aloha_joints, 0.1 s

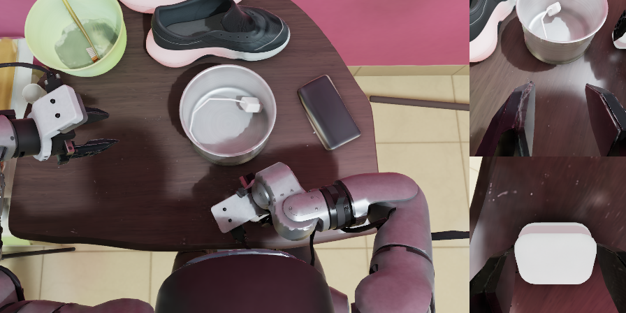R joints -53 -29 78 -33 -24 75 71, 157 -29 27, -7 14 -99, 92 38 -1, 63. L joints -30 80 -5 -2 -34 31 -76, 278 192 194, 23 -70 -67, -95 -32 2, 39. Camera 111 12 743, 19 -2 -98, -9 -100 0
[-0.528, 1.393, -0.080, -0.036, -0.599, 0.539, -1.332, 0.49, -0.924, -0.508, 1.358, -0.571, -0.420, 1.307, 1.236, 0.80]

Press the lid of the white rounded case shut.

[-0.528, 1.393, -0.080, -0.036, -0.599, 0.539, -1.332, 0.49, -0.922, -0.505, 1.364, -0.566, -0.428, 1.310, 1.235, 0.66]
